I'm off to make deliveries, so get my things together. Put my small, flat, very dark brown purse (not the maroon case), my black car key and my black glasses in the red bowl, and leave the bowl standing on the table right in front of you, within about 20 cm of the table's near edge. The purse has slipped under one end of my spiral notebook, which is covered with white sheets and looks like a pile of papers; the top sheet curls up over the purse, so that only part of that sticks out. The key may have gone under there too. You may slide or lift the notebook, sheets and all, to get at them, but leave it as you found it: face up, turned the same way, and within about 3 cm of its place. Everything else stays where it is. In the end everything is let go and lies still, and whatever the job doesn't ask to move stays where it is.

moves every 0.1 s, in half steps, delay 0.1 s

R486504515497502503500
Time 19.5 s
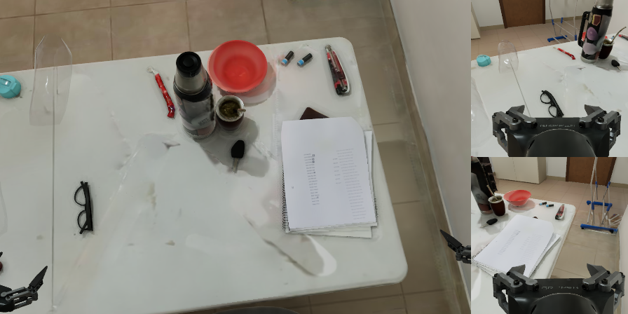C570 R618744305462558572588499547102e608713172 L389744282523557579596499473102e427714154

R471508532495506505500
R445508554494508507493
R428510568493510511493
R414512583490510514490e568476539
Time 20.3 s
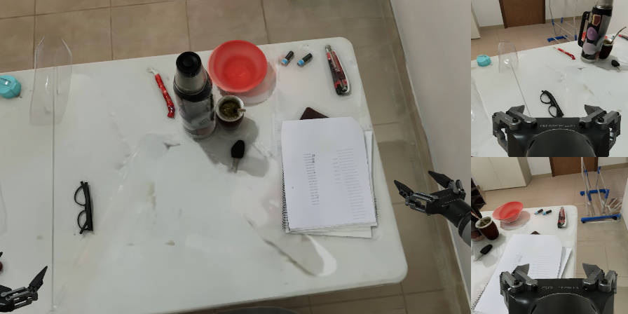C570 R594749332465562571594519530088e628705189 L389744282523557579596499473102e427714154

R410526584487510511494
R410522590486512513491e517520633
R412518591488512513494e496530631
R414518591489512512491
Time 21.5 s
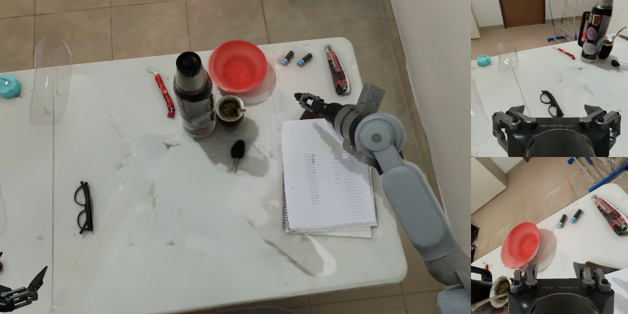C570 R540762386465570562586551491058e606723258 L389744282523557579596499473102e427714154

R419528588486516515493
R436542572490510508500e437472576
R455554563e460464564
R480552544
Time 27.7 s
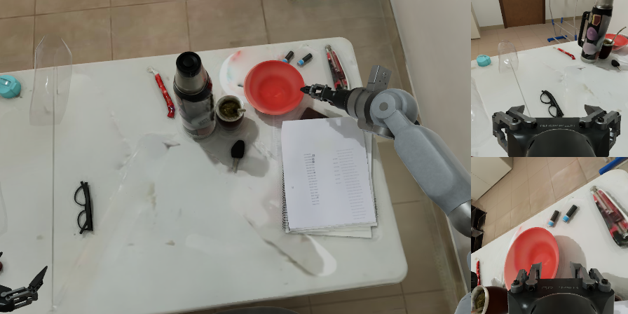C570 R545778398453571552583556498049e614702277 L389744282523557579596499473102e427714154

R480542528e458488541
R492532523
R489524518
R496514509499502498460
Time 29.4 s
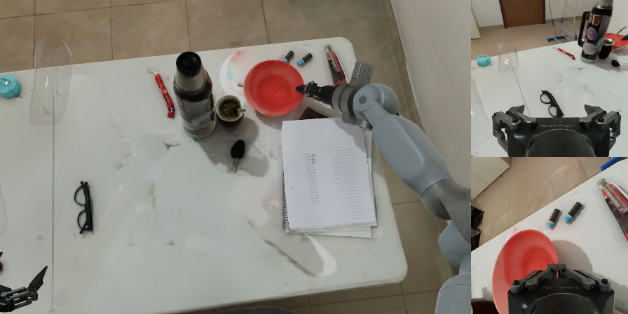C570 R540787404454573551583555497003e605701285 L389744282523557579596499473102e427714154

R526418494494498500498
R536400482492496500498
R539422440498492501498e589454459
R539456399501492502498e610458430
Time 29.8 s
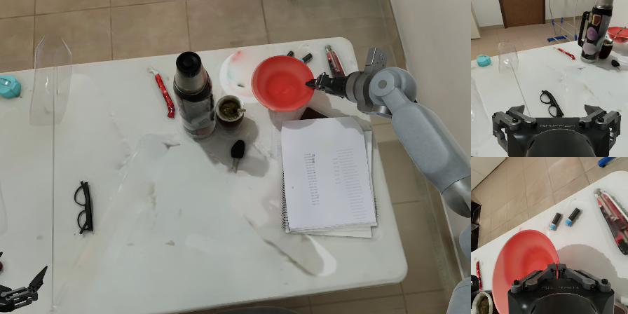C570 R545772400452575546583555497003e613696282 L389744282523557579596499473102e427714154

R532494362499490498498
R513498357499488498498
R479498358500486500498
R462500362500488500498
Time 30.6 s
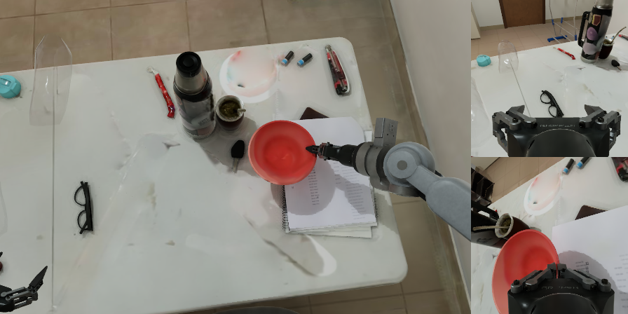C570 R541770350447575539583555508003e639687256 L389744282523557579596499473102e427714154

R428506373499488502498
R428508372499488502498
R428510372498490501498
R428508372498490501498
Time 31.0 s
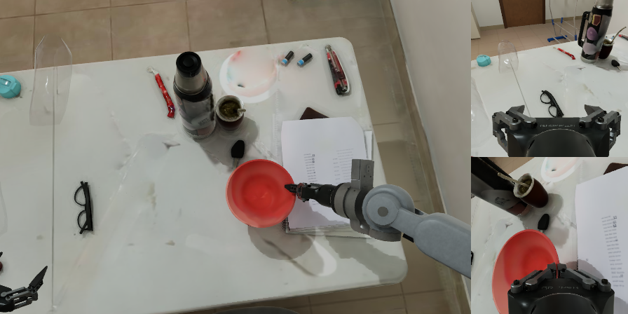C570 R527772326445575536583554514003e641688251 L389744282523557579596499473102e427714154

R428506372498488501498
R424506371498488501498e488544476
R437528393499492502498e482554475
R447546412499496504498
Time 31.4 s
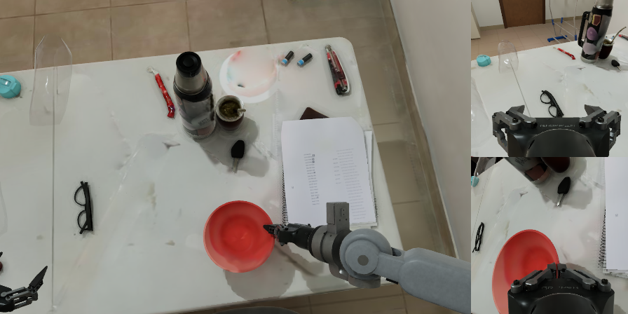C570 R513775302443576532582554520003e640693248 L389744282523557579596499473102e427714154

R473554445
R486554467
R498542491
R500534494
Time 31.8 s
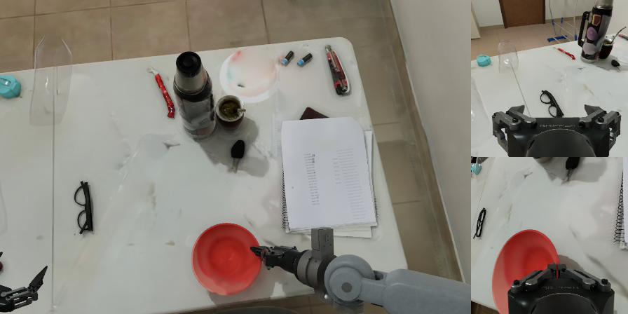C570 R508784292441575531581555521003e636701246 L389744282523557579596499473102e427714154

R502518499498500499526
R501508498498500499526
R501502498500500500520e500506492
R500500500500500500506
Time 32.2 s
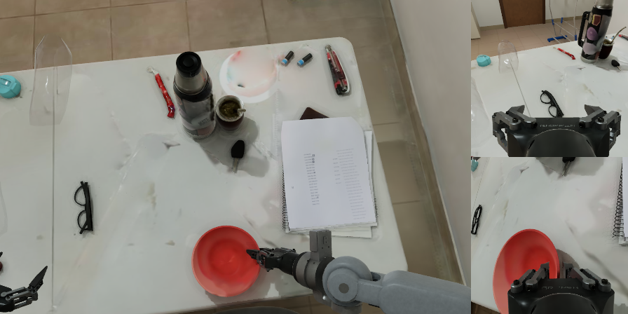C570 R508788292441575530581555521024e635702246 L389744282523557579596499473102e427714154

hold
hold
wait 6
R514484493 L518506511
R528466487 L536512522498500501500
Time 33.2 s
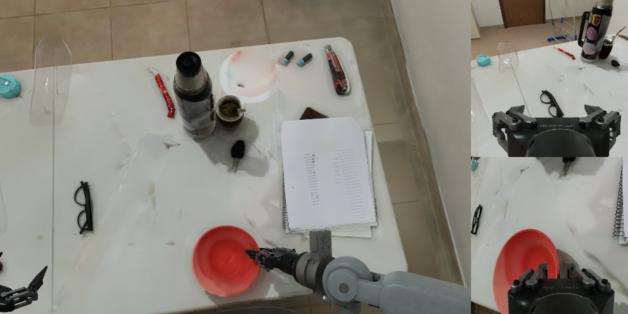C570 R508787291441575530581555521027e636701244 L389744282523558579596499473102e427715155

R550444492 L566520540494500500495
R562432500501500498500 L583522553493498502495
R569450553502504484515 L604524562495500503492e507514512
R563468597502504476515 L611526566493500502494e501516519
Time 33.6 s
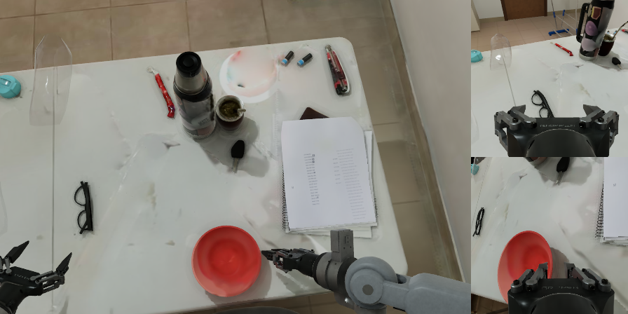C570 R519778291444578529583552519030e643691242 L402750290520562576597499476097e428716156

R561472623505506474521 L615530565493502502492
R564480626505506474514e484516531 L615528567493502502494e319388510
R560482625504506476520e479520534 L618546556487502503492e307392559
R562482626502508478514 L627552558485500502494e336432612
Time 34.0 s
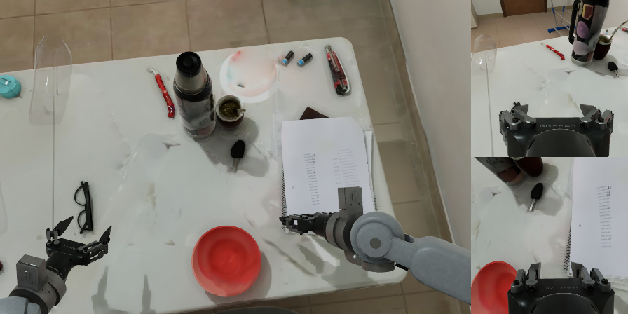C570 R532774313461587531592535517054e641690248 L421754305518564574597499477088e411708161

R564480626502506476519 L627552558486500505492e378476648
R566480627505506474513 L622544561488502505494e422510664
R564482624502508476520 L614538561489502503492
R565484623502508476514 L605538563491500504494
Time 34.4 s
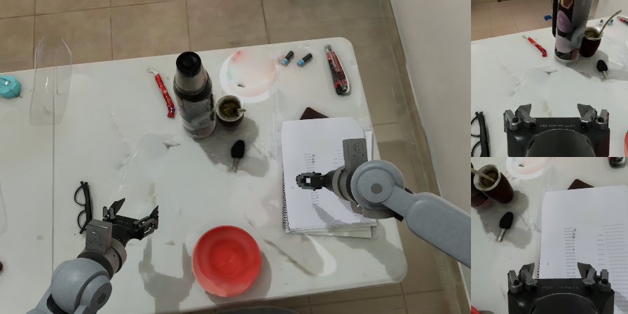C570 R546771336479592532597518514076e635692259 L446763318516571569598499479079e389704188

R560488627503508474521e458480580 L605538565493500502492
R554496626501508473515e454452596 L605538565491500502494
R537514628500504484509 L603538566491498504492e547538645
R524528630502502494500 L598536569493498504494
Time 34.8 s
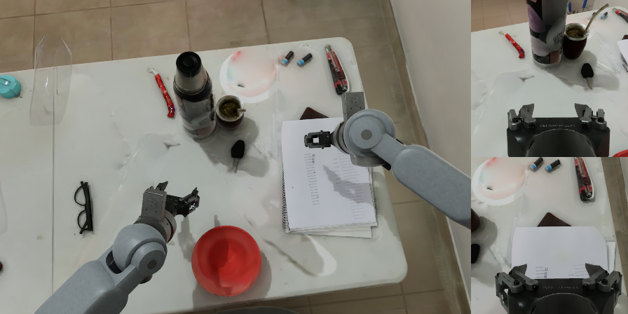C570 R556770361495594533600502510099e626688275 L468771331514576564598499480070e394714218

R516538614e442450578 L601540566491498504492
R511538598e436458570 L597542565489498503494e584524613
R510530573 L583536561493498504493e576512596
R511520553 L569532553495496505500
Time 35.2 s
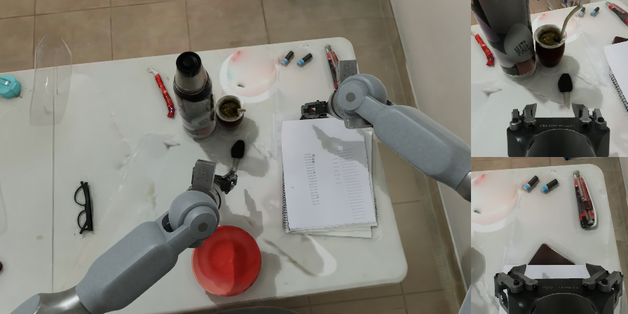C570 R556777382496594534600501510100e616679290 L490778344512580559598499481061e410721242

R506512524 L549526536493498502500
R504504507e490470516 L533520525e527486548
Re496468514 L510512515e504482532
R509496504 L501504504
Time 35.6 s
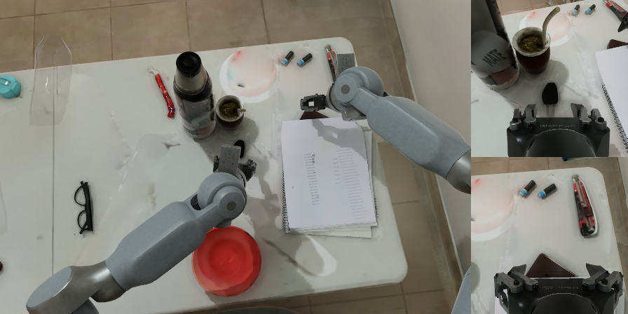C570 R557780386497594533600501509100e611677293 L499782351510581557598500482058e419721252

hold
hold
hold
L496514509
L493528519
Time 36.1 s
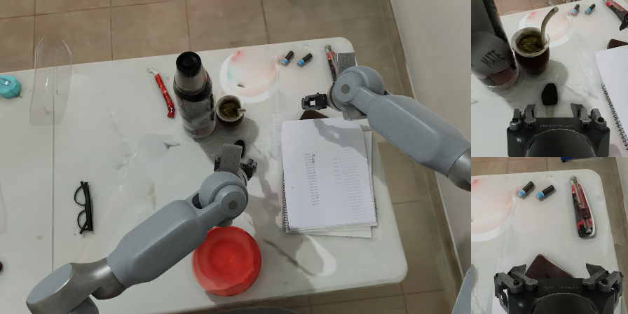C570 R557779387497594534600500509100e611676294 L500782351510582557598500482058e419720254

L492540529
L498546532e504474540
L499540527e499468543
L492528523
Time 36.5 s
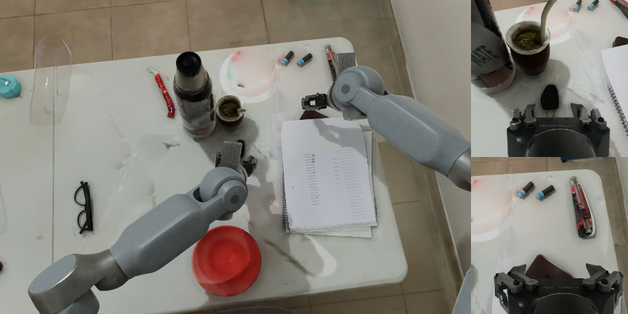C570 R557779387497594534600500509100e611676294 L500790357511581557598499482058e420718258

L496522514
L501520513e504482526
L500510508500498500460e500480523
L496502507499498502460
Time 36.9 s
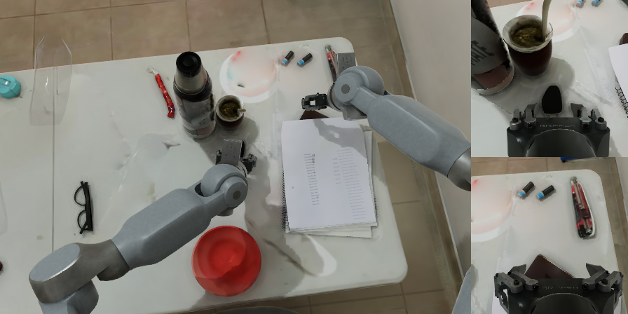C570 R557779387497594534600500509100e611676294 L500794359510582557598500482052e421715262

L498502501499500502460
L500502500500500500467
L500502500500500500467
L500500500500500500467
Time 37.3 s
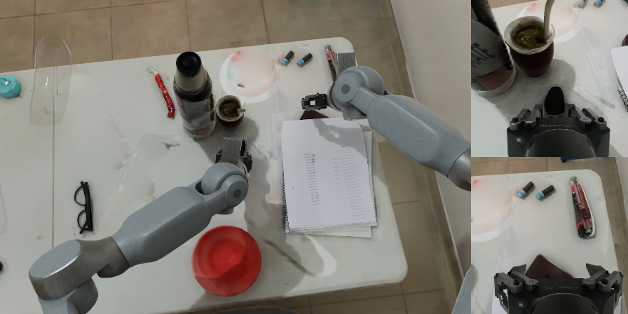C570 R557779387497594534600500509100e611676294 L499794360510582557599500483035e420714263

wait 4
L499478496500502500490
L500454492500504500490
L503418482502506501490
L504396470502508499490e451454512
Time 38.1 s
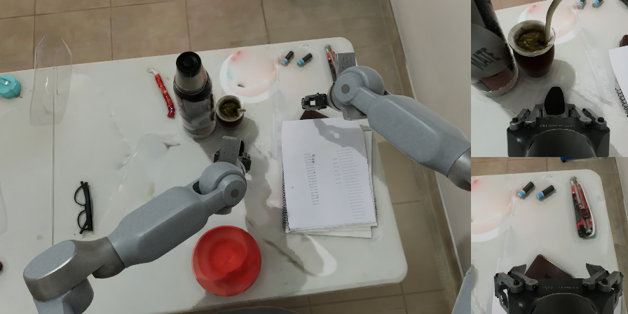C570 R557779387497594534600500509100e611676294 L498789358510582556598501482035e417712263

L507420427503522497490e427448493
L501452393502532499490
L504486360498534499490
L507486361501532498490
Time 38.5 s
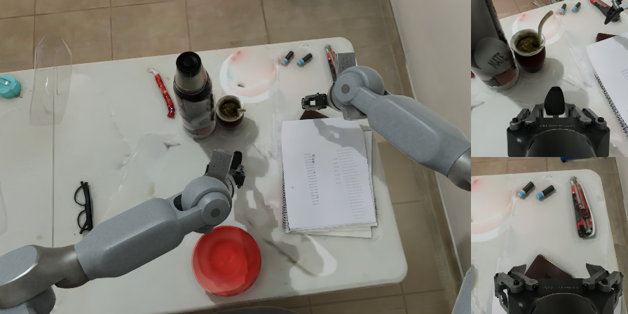C570 R557779387497594534600500509100e611676294 L497776342518582555594501467035e403703259

L506490359500530500490e434458454
L504490358500530500490e437452457
L503486362501530498490
L501490362499530498490
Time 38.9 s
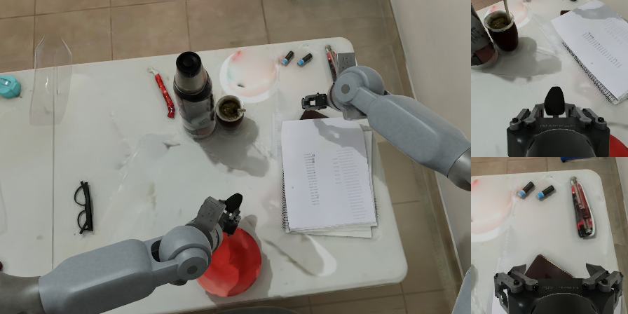C570 R557779387497594534600500509100e611676294 L496775314529582550585502448035e390696248

L504500375499522498490
L501508393499516498490
L504514420498508499490e486486482
L500516446e495492497
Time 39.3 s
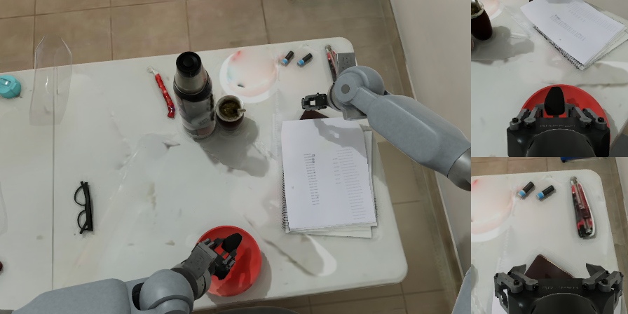C570 R557779387497594534600500509100e611676294 L495776292536582545577501437035e382691239

L504506476
L502502494
hold
hold
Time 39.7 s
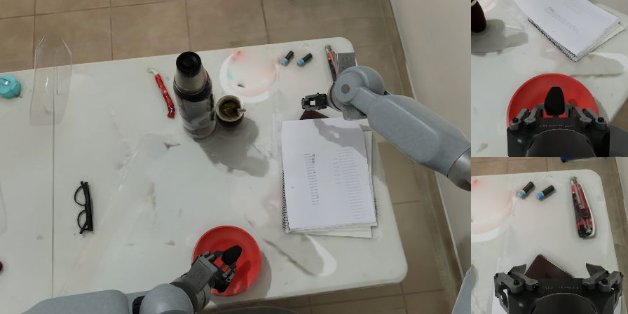C570 R557779387497594534600500509100e611676294 L495778286536582544577501436035e382690239

L499520502
L498540501
L495554497
L494554498
L496544499
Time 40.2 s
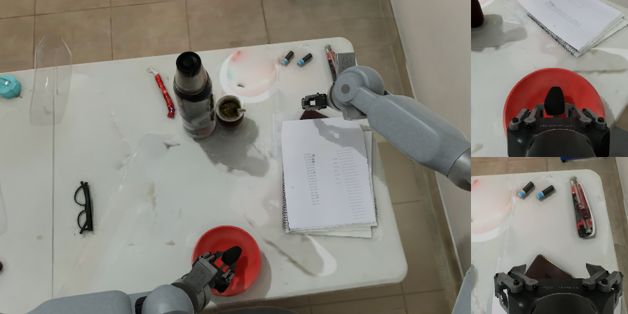C570 R557779387497594534600500509100e611676294 L495785287537581545577501436035e383692239

L496536499
L500520500498500499514
L499508498498500499513
L500502500500500500510
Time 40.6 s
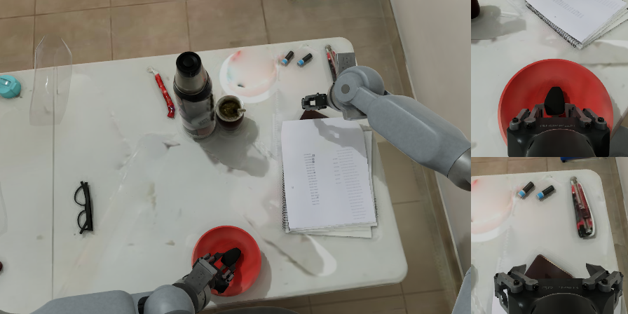C570 R557779387497594534600500509100e611676294 L495791287536582545577501436039e384694239

hold
hold
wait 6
R496520499 L495480495
R495540497 L490460489
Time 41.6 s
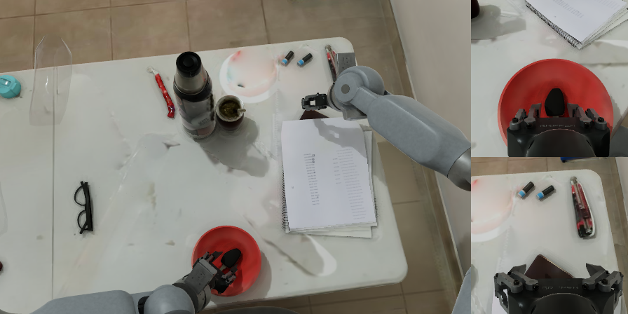C570 R557779387497594534600500509100e611676294 L495790287536582544577501436045e383693238

R494554490 L479432486
R494556490e478504513 L466414487
R498538483e489490510 L439434505498486499500
R504518476 L418460522494470498500
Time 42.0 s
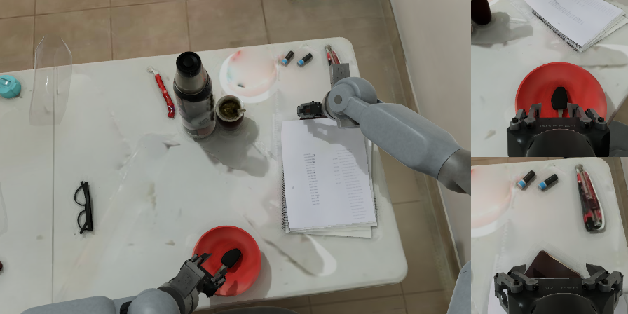C570 R555789385497594534600501508100e608678295 L487779284535583545578500438045e377684233

R501504471 L396476535494464500508
R499502465 L386480540495466503508
R497504450e523482490 L384484542495466503509
R496506437e526482488 L384484542496464501505
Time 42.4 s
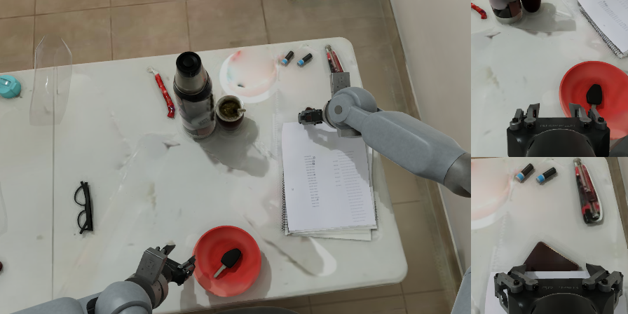C570 R556789381497594535600500508100e611676293 L466774290523585547591498459053e372672223

R496508429 L379486543495464503507
R496508429 L379486543493466502505
R494510434 L379484545495466503507
R494512443 L375484544495464503505
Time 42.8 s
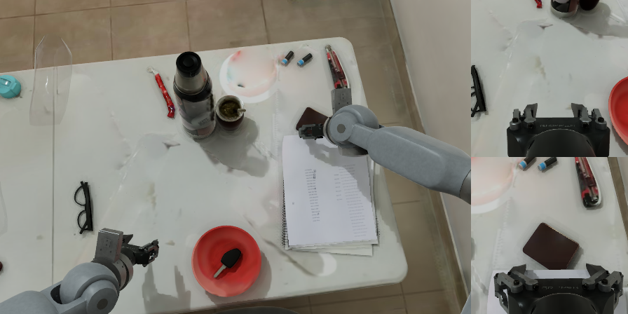C570 R556789370497593536600500508100e617674290 L441772298510588546599497484060e369663214

R496512462 L377486542493464502507
R498514475 L375486544495464505505
R501514482 L381488543495464505507
R501514482e494490507 L388492539495462503505
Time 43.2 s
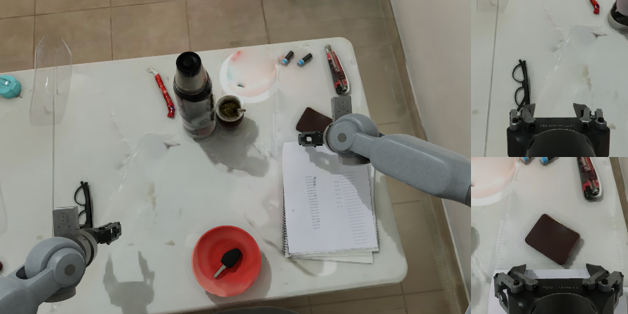C570 R556788367497593536600500508100e619673289 L417770305496591542599499510068e369659211

R501514482e494488509 L422522537498478501500
R501514482494498498500 L454552533500494500500
R500514484 L477556517e504538518
R500514484 L485544509e504534509
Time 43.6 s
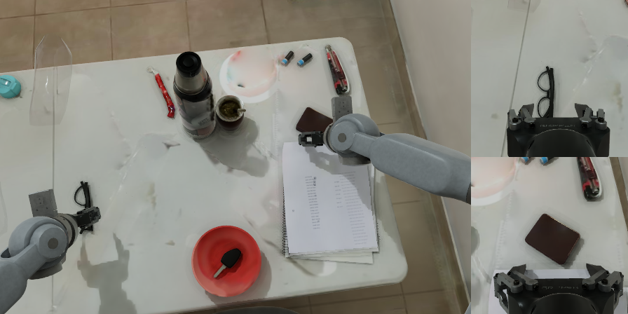C570 R556788367497593536600500508100e619671290 L404776312491591540597500523072e369662214

R500514484 L498522508
R500514484 L499504504
R500514484 L499498504
R500514484 L499498502
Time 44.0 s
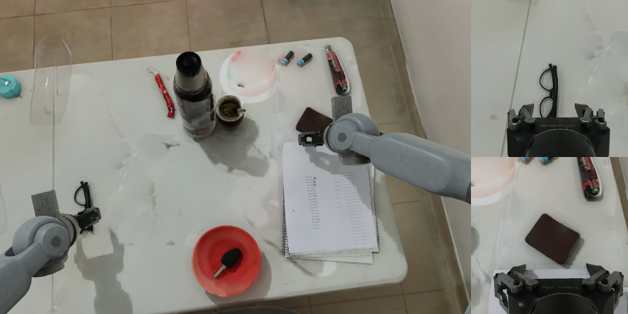C570 R556788367497593536600500508100e618671290 L403780313490591540597500523072e370665215

R500514484
R500514484
R500514484
R500514484
R500514484
R500514484
R500514484
R500514484
R500514484
R496498507
R494480531
R493480533497484497500
R497486528497470495500
R502496517495462495500
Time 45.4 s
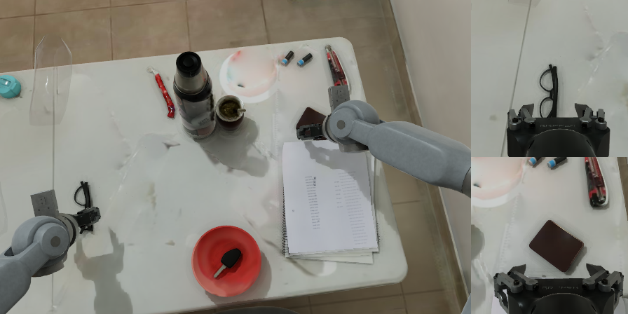C570 R554786370495595532599500517100e615669292 L403780313490591540597500523072e370665214

R502498515493458494500
R504494518491456494500e463454530
R501494519493456494500e449440538
R508492525494456490495
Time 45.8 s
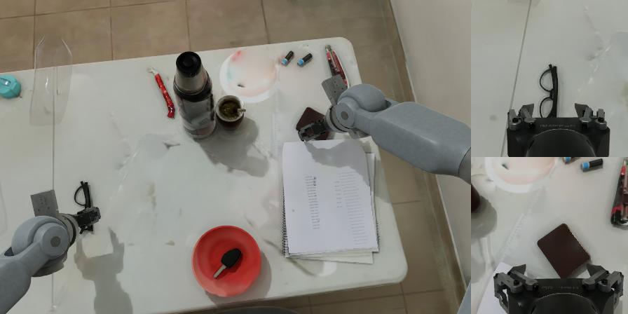C570 R552786372488596523588500548100e611663296 L403780313490591540597500523072e370665214

R508494523494456490495
R505494522494456492494
R505496522494458492500e430470529
R505496522496464493500e431474527
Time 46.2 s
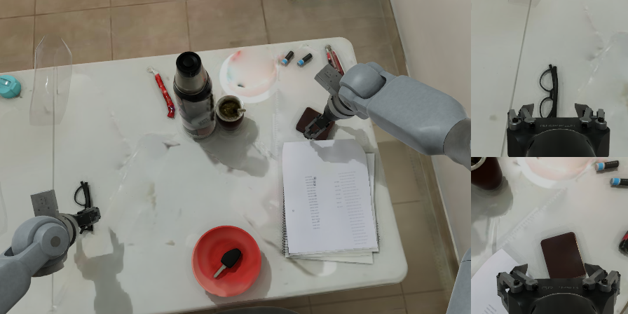C570 R552785375485598513567500574095e600657302 L403780313490591540597500523072e370665214

R509494521498466493500
R508496517497476495500
R505498514499486496500
R500500508501494498500
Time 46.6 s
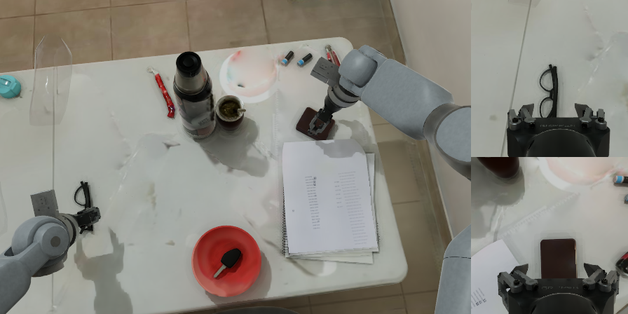C570 R552784378486599508549500587094e590654306 L403780313490591540597500523072e370665214

Re487494503
Re489494503
hold
hold
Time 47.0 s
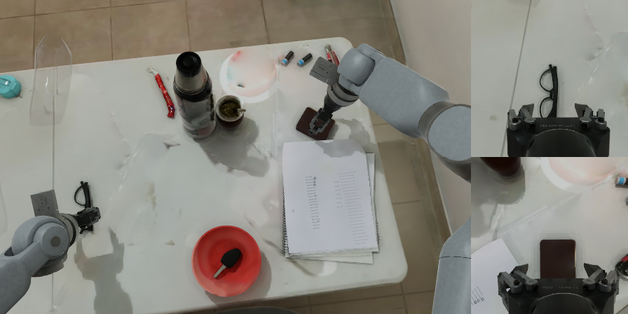C570 R552784378486599507548500588094e588654307 L403780313490591540597500523072e370665214

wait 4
R498520508
R496540514500502500500
R496552507
R495548503
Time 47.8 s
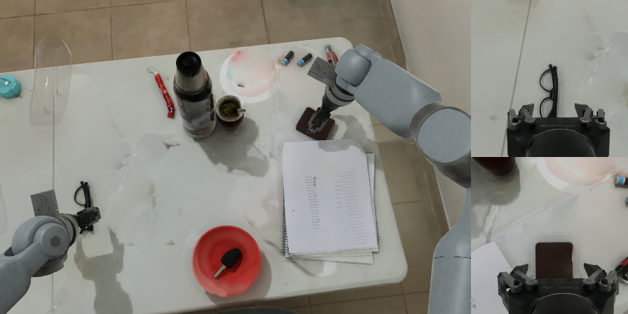C570 R552789380487599508549500587094e585658307 L403780313490591540597500523072e370665214

R495538503
R496530501
R496516501500500500460
R496506499500500500460
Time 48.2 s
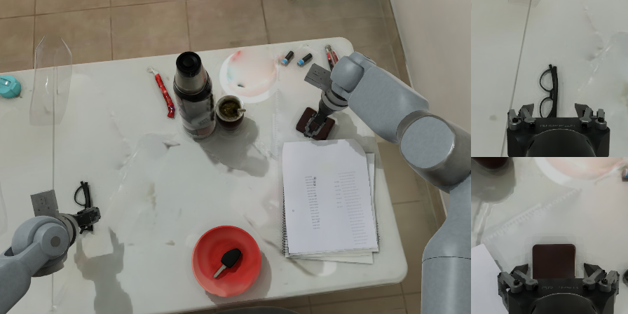C570 R551796381487599508549499587088e582665308 L403780313490591540597500523072e370665214

R498500499500500500460
R499500498500500500460
R499500498500500500460
R499500498498500501460
